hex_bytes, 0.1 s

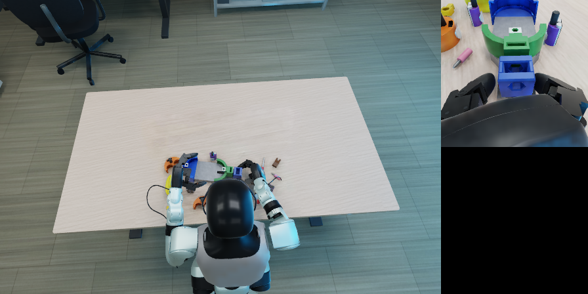R 60 1063 436, -87 48 14, 15 -1 99, 46, tips -13 54 128, -13 109 126, -47 42 56. L -95 881 384, 94 5 34, -29 -40 87, 94, tips 19 25 124, 20 135 130, 46 40 54. Camera 1105, -2 88 47, 100 2 0

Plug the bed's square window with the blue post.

8007FE7D080080080074A800800800800800800800800800800800800800800800000800800800800800800800800800
